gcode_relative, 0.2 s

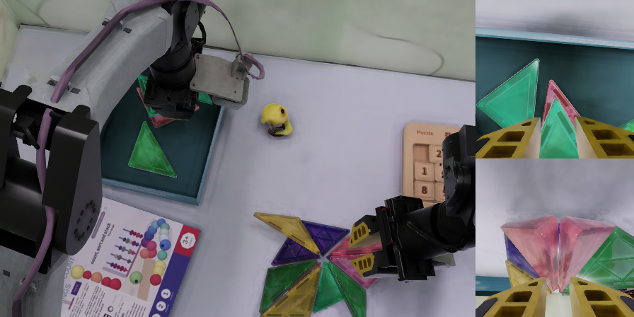R 232 -140 53, -12 58 -81, -98 -21 -1, 16. L 431 122 42, 3 -3 -100, -100 0 -3, 24. Camera 56 -2 817, 35 4 -94, 11 -99 0

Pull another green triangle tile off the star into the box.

T1 G91 G1 X0.0 Y0.0 Z0.0 A0.0 B0.0 C0.0 S17.2
T2 G91 G1 X0.7 Y0.1 Z-1.7 A0.0 B-0.2 C0.1 S12.9
